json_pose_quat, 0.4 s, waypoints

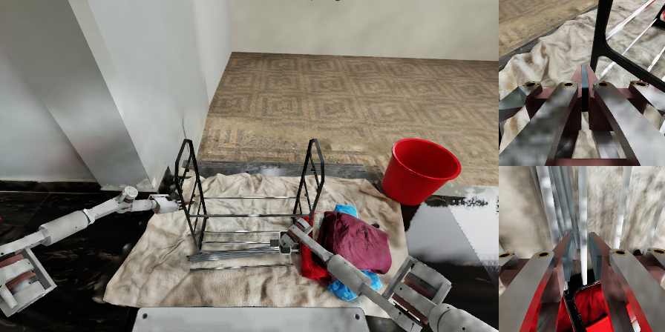R 620 -141 42, 42 -6 -91, 91 -2 42, 18. L 763 273 167, 53 -56 -63, -73 -69 0, 0. Base. Camera 113 1 1051, 71 0 -71, 0 -100 0
{"right": {"position": [0.620, -0.141, 0.042], "rotation": [0.169, 0.702, 0.679, 0.133], "gripper": 0.018}, "left": {"position": [0.763, 0.273, 0.167], "rotation": [0.169, 0.830, -0.357, 0.394], "gripper": 0.000}, "base": [0.000, 0.000, 0.000]}

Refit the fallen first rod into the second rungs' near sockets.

{"right": {"position": [0.623, -0.141, 0.038]}, "left": {"rotation": [0.169, 0.830, -0.358, 0.394]}, "base": [0.000, 0.000, -0.001]}
